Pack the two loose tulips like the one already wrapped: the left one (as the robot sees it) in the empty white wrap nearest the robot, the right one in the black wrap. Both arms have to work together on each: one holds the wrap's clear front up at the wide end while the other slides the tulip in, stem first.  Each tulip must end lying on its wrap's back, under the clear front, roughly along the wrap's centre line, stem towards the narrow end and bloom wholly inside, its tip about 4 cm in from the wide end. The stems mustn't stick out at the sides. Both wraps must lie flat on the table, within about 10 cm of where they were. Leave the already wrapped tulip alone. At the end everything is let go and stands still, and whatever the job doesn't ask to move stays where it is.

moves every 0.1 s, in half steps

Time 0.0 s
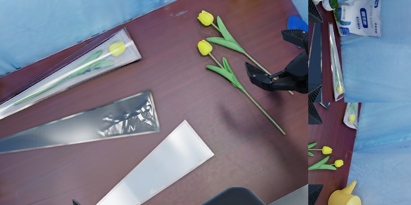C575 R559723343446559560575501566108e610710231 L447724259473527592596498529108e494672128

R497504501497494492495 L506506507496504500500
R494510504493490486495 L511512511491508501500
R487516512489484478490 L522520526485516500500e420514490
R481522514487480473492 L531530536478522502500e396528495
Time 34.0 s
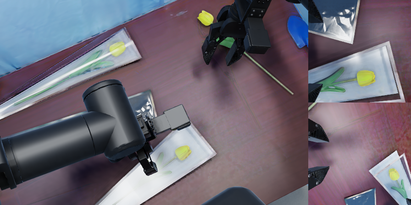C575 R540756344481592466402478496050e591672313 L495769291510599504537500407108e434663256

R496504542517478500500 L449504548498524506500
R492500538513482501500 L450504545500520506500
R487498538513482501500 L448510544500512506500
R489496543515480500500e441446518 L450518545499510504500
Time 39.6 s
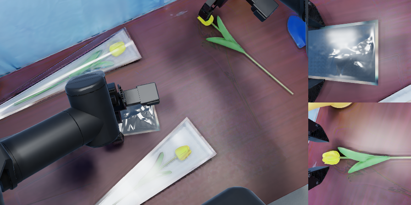C575 R539761380493599507432500427050e571657318 L478780309506600501523500403096e434670254

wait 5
R500506500 L500494500501500498489
R500512500 L500488500501500496490
R499524497 L500470500504500491490
R499532497 L500456504506500485490
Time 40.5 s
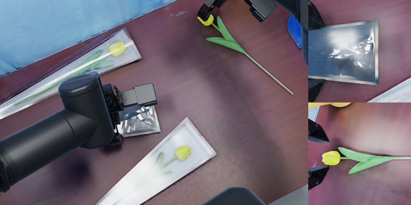C575 R538763381492599508432500427050e570658318 L478777308511599502523499403096e431668252

R497536497 L499448508507500483490
R499532497 L498452506506500485490
R500526496 L499460504504500489490
R501522498 L499466504504498491490
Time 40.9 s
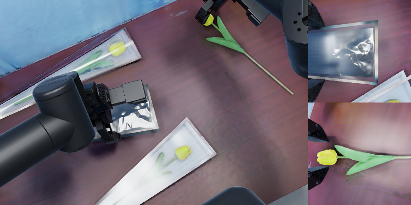C575 R537768381492599508432500427050e565662317 L477769308520598504523499403096e424664247

R501520498 L500470504503500493490
R501518496 L498474506502500494490
R501516496 L500480504502500494490e487502484
R501514498 L499482504502500494490e487504484
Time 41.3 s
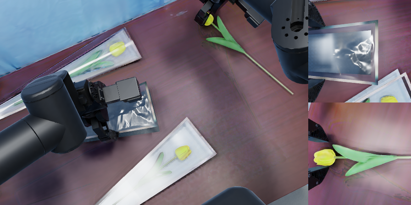C575 R537771381492599507432500427050e562665315 L477765309524597505523499403096e421663245

R501510498 L501488503
R501510496 L499486504503500497490
R501512496 L499484504504500495490
R501512496 L498484506
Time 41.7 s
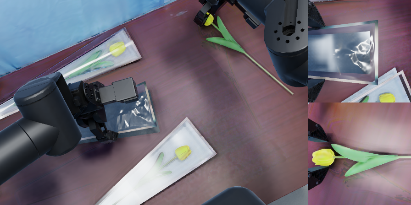C575 R537773381493599507432500427050e560666315 L477763308527596506523500403096e419663243

R501510496 L500488504
R501506498 L501492503
R501504498 L499494504
R501504496 L499494504
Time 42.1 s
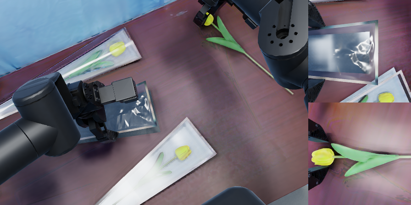C575 R537773381493599508432501427050e558667314 L477763308527596506523500403096e419663243

R503504497 L499494504
R501502496 L499494504
L499496504
hold
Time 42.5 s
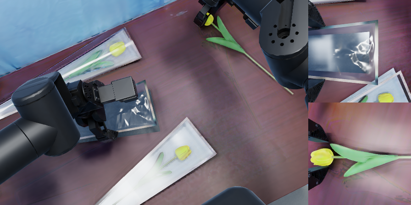C575 R537773381493599507432500427050e559667314 L477762309527596507523500403096e419663243

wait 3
R500500500500500500494
R500500500500500500494
R500500500500500500489
R500500500500500500489
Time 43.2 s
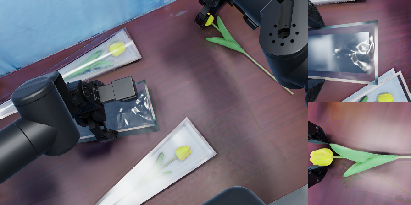C575 R537773381493599507432501427042e559667314 L477762309527596507523500403096e419663243

R500500500500500500489
R500500500500500500489
R500500500500500500489
R500500500500500500489
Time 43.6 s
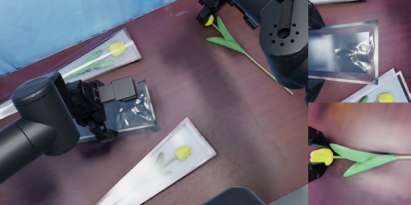C575 R537773381493599507432500427029e559667314 L477762309527596507523500403096e419663243

R500500500500500500489
R500500500500500500489
R500500500500500500494
R500500500500500500494
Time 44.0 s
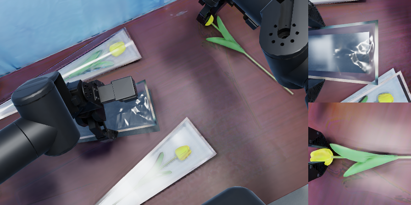C575 R537773381493599507432500427028e559667314 L477762309527596507523500403096e419663243

R500494500500500500494
R500488500500500500504
R500468500
R497450503
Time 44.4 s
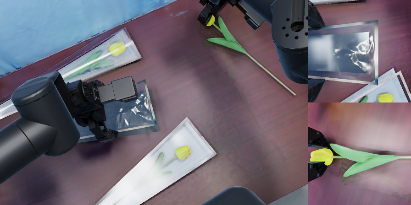C575 R538770380494600507431501427028e563664316 L477762309527596507523500403096e419663243

R494442509
R493446506
R496468505
R496486505
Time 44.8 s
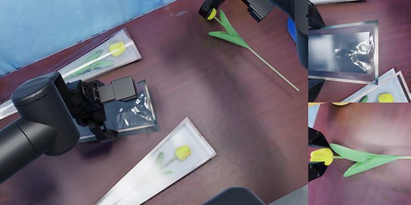C575 R537763380493600507432500427028e568658318 L477762309527596507523500403096e419663243

R499496504
R499496504
R499496504
hold
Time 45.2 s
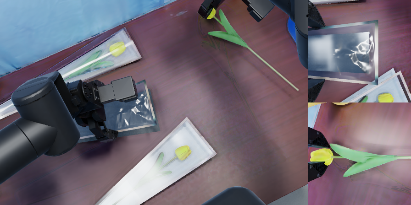C575 R537762381493599507432500427028e568658318 L477762309527596507523500403096e419663243

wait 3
R503500497500504500500
R504500495500508500500
R505502487499518502500
R510504480499526502500
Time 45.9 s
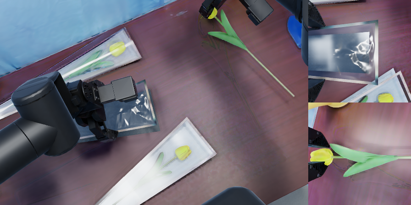C575 R539762380494599509425502434028e571658318 L477762309527596507523500403096e419663243

R514504475497534503500
R516502472497538503500
R516502472499538504500
R517504472499538504500
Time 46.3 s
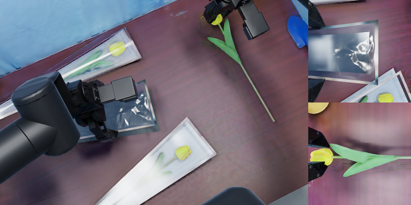C575 R542761376497599511410501457028e583661317 L477762309527596507523500403096e419663243

R517506472497540503500
R518506471497540501500
R520506471499538502500
R519506469499538502500
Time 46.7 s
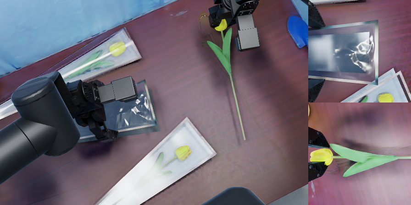C575 R546761371499599511401501486028e597666313 L477762309527596507523500403096e419663243

R521506468497538501500
R520506467497538501500
R521504469498538499500
R519504469497538501500
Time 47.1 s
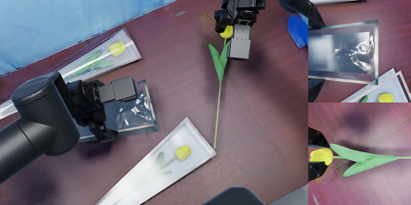C575 R549761366502599511401500516028e608668308 L477762309527596507523500403096e419663243

R518504471499538502500
R521504469500538500500
R517504468498538499500
R517504468497538501500
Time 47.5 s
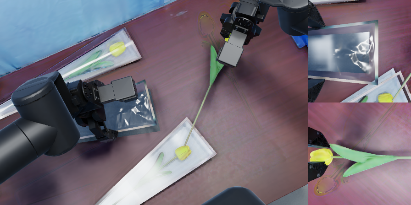C575 R553762362505599510410500544028e615669304 L477762309527596507523500403096e419663243

R517502468499538502500
R521502469498538499500
R519502469498538499500e519514480
R518502471499538502500e516516481
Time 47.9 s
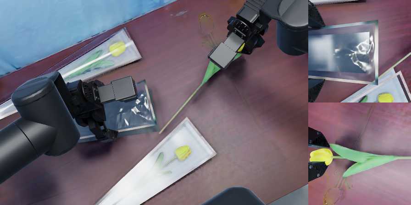C575 R557761357507599508427500568028e619670301 L477762309527596507523500403096e419663243

R516506465499538502500
R515504463498538499500
R500506446497536501500
R488510433497538501500
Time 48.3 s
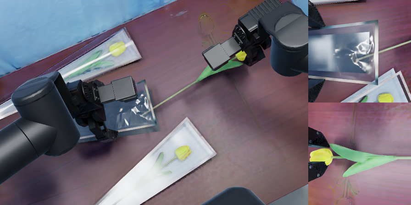C575 R560762349509599506450499587028e621673298 L477762309527596507523500403096e419663243

R475514421497532501500
R468514423497524501500
R469516425497522501500
R459516434497518501500
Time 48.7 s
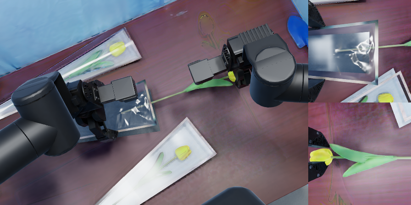C575 R554764336510599504469499595028e616680297 L477762309527596507523500403096e419663243

R449518439497514501500
R448514447499510502500
R441514459500506500500
R433514469
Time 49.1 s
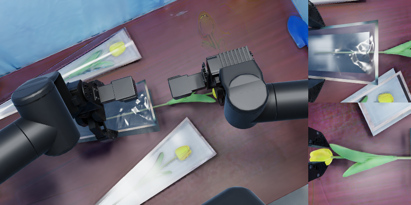C575 R543767326510599503476500597028e607686299 L477762309527596507523500403096e419663243

R428514476
R458508487500500500500
R463508490
R458510492
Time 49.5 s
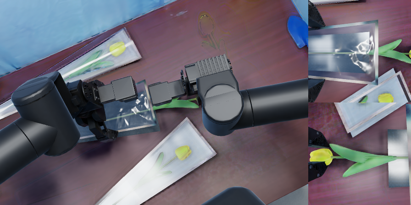C575 R533770323510599503476500597028e596690301 L477762309527596507523500403096e419663243

R455510489
R466508493
R479504494
R483504495
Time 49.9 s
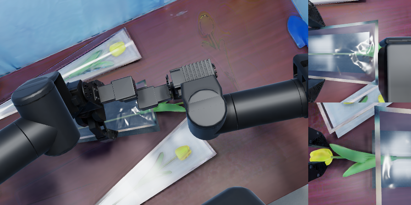C575 R527771321510599503476500597028e590691301 L477762309527596507523500403096e419663243

R484506496
R484506496
R488504497
R488504497
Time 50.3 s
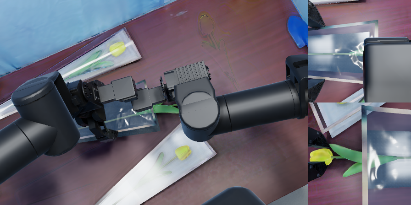C575 R524772321510599503476500597028e587692301 L477762309527596507523500403096e419663243

R492504499
R494504500
R496504500
R498504499499500502514
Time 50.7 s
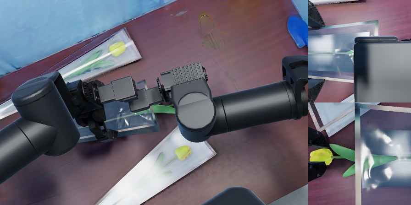C575 R522773321510599503476499597029e586693301 L477762309527596507523500403096e419663243

R501502498499500502507
R502502494496502509514
R500502496493502519509
R504502495491502529507
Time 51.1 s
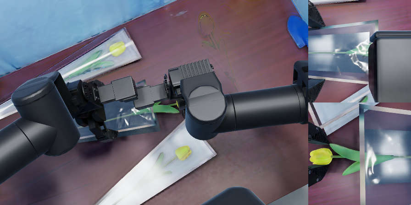C575 R521772321500600501475499597042e592695297 L477762309527596507523500403096e419663243

R505502493490502535500e586534431
R510504491489502534500e581530427
R510506491487502533500
R509504495489504534500
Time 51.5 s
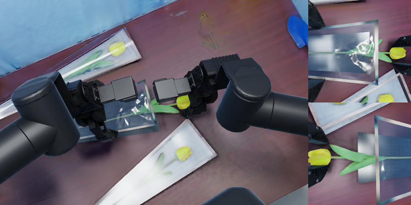C575 R520772321474596494475499597043e607700284 L477762309527596507523500403096e419663243

R510502497490504535500
R510502496490502535500
R513504499489502532500
R514506501489504532500
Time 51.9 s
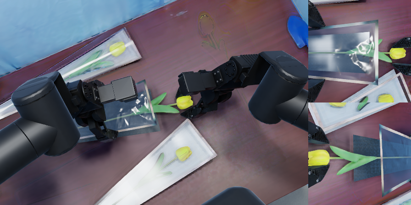C575 R519772320449585487475499597043e617701273 L477762309527596507523500403096e419663243

R512506503489504532500
R513506499489502532500
R511506500491502533500
R511506500492504525500
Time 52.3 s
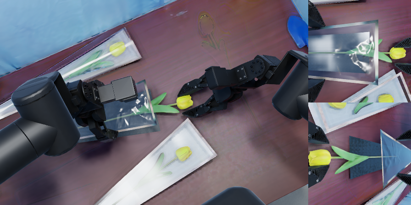C575 R520771320430570483475499597043e620701267 L477762309527596507523500403096e419663243

R508506501493504519500
R502502501496502511500
R504504500
hold
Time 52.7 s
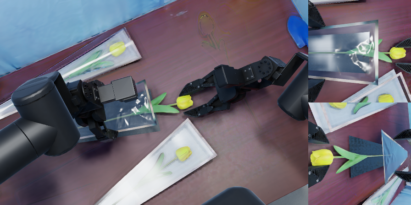C575 R521772320426564482477500597043e620702266 L477762309527596507523500403096e419663243

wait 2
R501500498500500500494
R501500498500500500494
R501500498500500500489
R500500500500500500489
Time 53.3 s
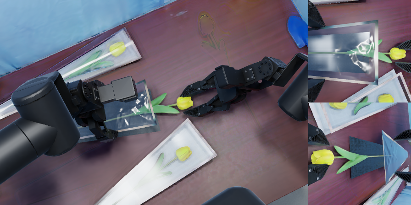C575 R521772320426564482477500597035e620702265 L477762309527596507523500403096e419663243

R500500500500500500489
R500500500500500500489
R500500500500500500489
R500500500500500500489
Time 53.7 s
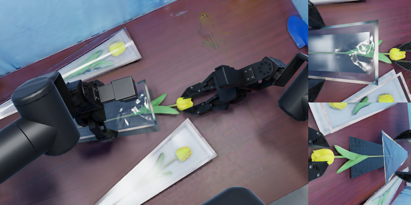C575 R521772320426564482477500597027e620702265 L477762309527596507523500403096e419663243

R500500500500500500494
R500500500500500500494
R494496500500500500494
R488492497500500500504
